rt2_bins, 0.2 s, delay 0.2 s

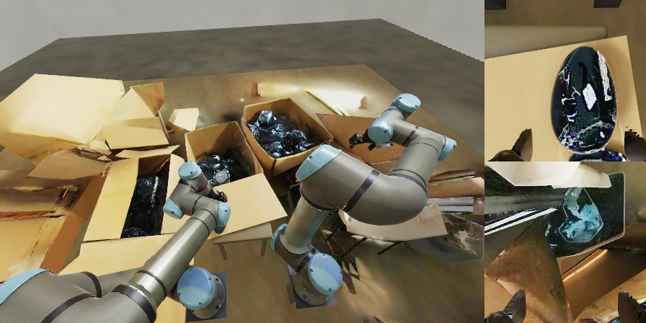R 498 -571 626, 25 0 -97, 17 98 5, 88. L 335 169 474, 3 -17 -99, -5 98 -17, 87. Camera -123 53 1306, 66 -4 -75, -9 -100 -3

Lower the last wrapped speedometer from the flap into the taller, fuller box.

0 128 128 128 128 128 128 0 128 128 128 128 128 128 0
